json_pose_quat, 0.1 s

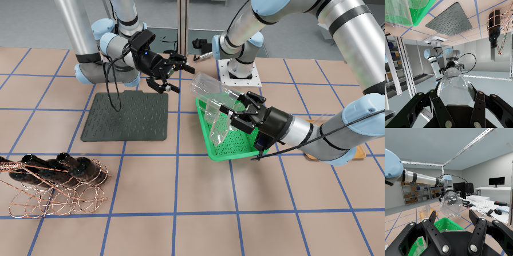R 445 34 351, 52 86 0, 85 -51 -9, 88. L 515 147 348, -52 -86 1, 85 -51 16, 74. Camera 819 22 710, -50 6 -86, 2 100 6
{"right": {"position": [0.445, 0.034, 0.351], "rotation": [0.376, -0.632, -0.319, -0.598], "gripper": 0.088}, "left": {"position": [0.515, 0.147, 0.348], "rotation": [0.397, 0.639, 0.297, -0.588], "gripper": 0.074}}

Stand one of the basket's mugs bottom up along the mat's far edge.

{"right": {"position": [0.466, 0.067, 0.355], "rotation": [0.372, -0.634, -0.319, -0.598]}, "left": {"gripper": 0.034}}
